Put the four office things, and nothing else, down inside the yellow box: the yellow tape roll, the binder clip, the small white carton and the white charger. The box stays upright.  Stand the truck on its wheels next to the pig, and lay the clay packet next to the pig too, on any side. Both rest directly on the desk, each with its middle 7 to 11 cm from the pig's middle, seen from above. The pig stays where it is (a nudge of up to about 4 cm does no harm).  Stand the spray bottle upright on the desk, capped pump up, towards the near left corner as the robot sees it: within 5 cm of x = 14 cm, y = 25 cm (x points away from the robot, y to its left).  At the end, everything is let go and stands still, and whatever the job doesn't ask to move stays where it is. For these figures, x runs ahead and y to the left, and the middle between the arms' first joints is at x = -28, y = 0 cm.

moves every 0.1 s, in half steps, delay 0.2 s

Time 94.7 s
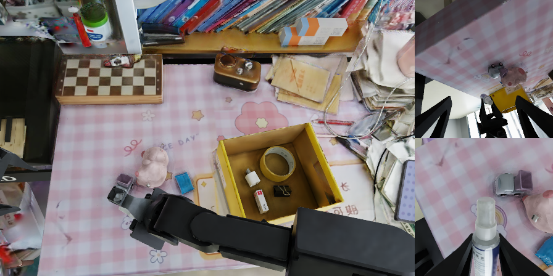C565 R471675279451585520538500593030e567610255 L419658289553584509530472591078e386606216

R426474466517496560490
R420472468518496558490
R416472475514498557490
R411482481514500555490
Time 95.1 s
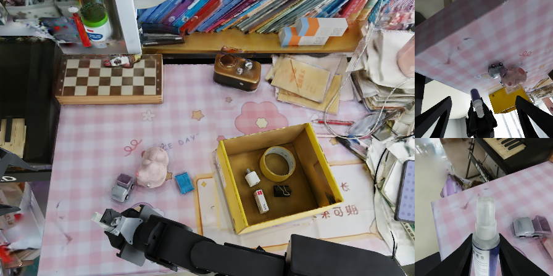C565 R457670274420552529535501594030e568624248 L419658289553584509530472591078e386606216

R421496490514504551490
R438520497507504539490
R450534504504506528490
R475552510509504513490e448526474
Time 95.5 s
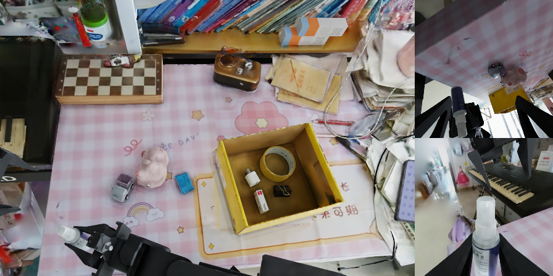C565 R440666268406512531532505595030e558635241 L419658289553584509530472591078e386606216

R492568505512502501490
R505556510506504498490
R503540508504502494490
R496512500
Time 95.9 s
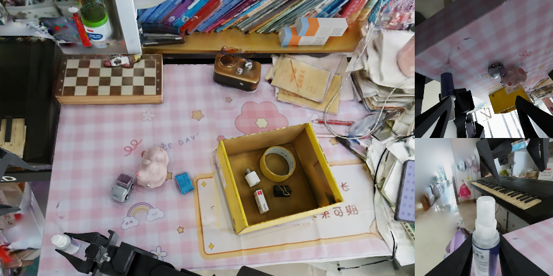C565 R435675267405499532532503595030e548640236 L419658289553584509530472591078e386606216

R490500495
R491500493
R492500495
R492500495
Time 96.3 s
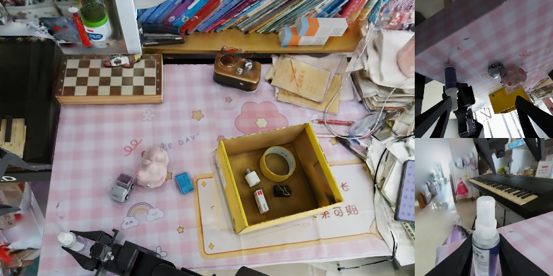C565 R435678268406500533533501594030e547641236 L419658289553584509530472591078e386606216

R494500496
R494500496
R494498498
R496500498
R496500498
R496500498
R496500498
R496498498
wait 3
R498498498502498500530
R498498498502498500530
R500498502500500500527
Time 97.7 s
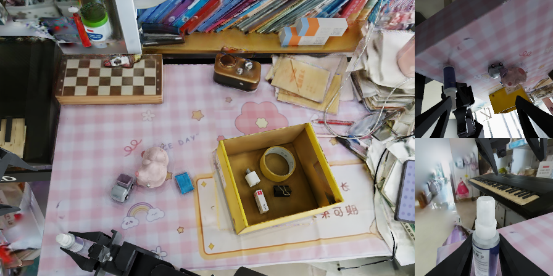C565 R435678268405500532532500595031e546641236 L419658289553584509530472591078e386606216

R500498504500500500508
R500496504
R500496506
R502498506
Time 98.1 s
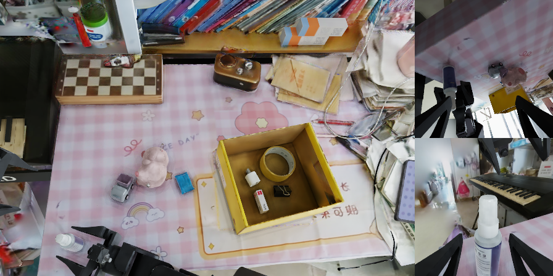C565 R435678267405500532532500595059e547641236 L419658289553584509530472591078e386606216

R510494503
R516490501
R541470495498502500500
R563452487494502502500
R577442484494502504500
R574438484492502503500
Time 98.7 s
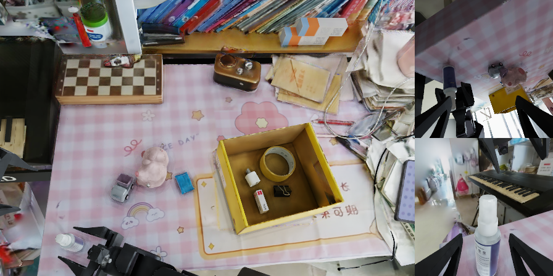C565 R438677267405504532532500595059e550641236 L419658289553584509530472591078e386606216

R554432482492500505500
R543434485492500505500
R531446492492502505500
R524454500494502504500
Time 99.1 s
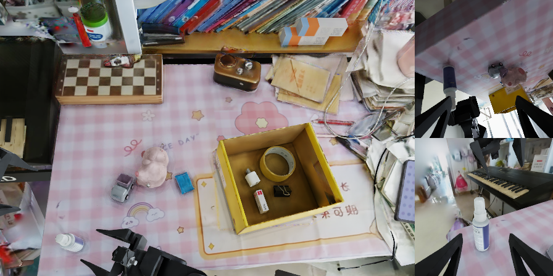C565 R450671265406509534534504594059e566640236 L419658289553584509530472591078e386606216

R514474495501500508500
R511484489513496513500e513510487
R509506485515496509500
R511520489509498509500
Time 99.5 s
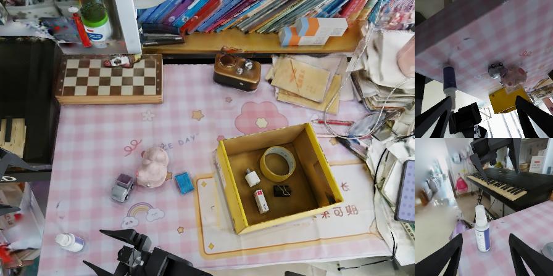C565 R452666263406507533534505594059e570640235 L419658289553584509530472591078e386606216

R512520503
R513516511
R509508507
R510506505
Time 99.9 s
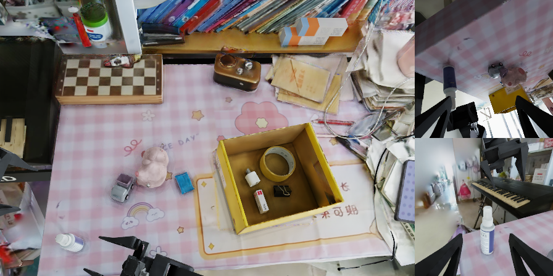C565 R453667261405499531531500595059e570641233 L419658289553584509530472591078e386606216

R508506505
R508504505
R508506505
R508506505
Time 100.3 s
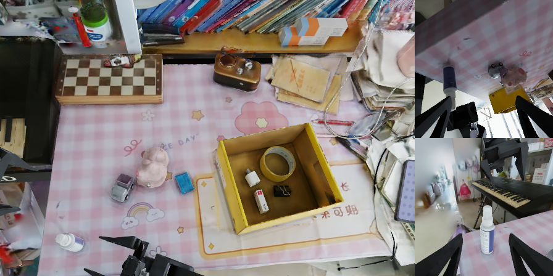C565 R453667261405499531531500595059e570641233 L419658289553584509530472591078e386606216

R508506505
R508504505
R508504505
R506504502
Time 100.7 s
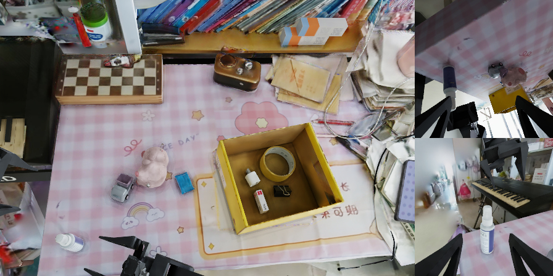C565 R453667261405499531531500595059e570641233 L419658289553584509530472591078e386606216

R504504502
R504504502
R506504502
R506504502
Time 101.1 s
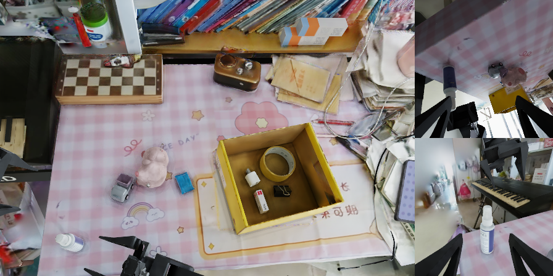C565 R453667261405499531531500595059e570641233 L419658289553584509530472591078e386606216

R504502502
R504502502
R506504502
R506504502
R504502502
R504502502
R504504502
R506504502
R506504502
R506502502
R504502502
R504502502
R504502502
R506502502
R506502502
R504502502
R504502502
R504502502
R504502502
done
